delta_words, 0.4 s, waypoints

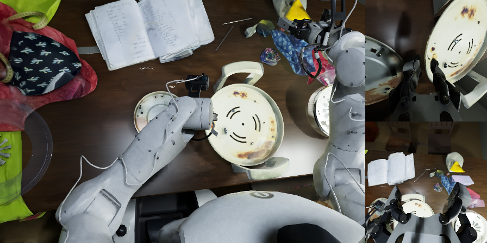R 431 535 431, -15 56 82, 98 -2 20, 120. L 254 815 223, 42 88 22, 91 -41 -8, 23. Camera 858, 21 95 24, 98 -22 0

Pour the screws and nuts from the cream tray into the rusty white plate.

L right 2 down 6 near 1 tipaway 0 close 23
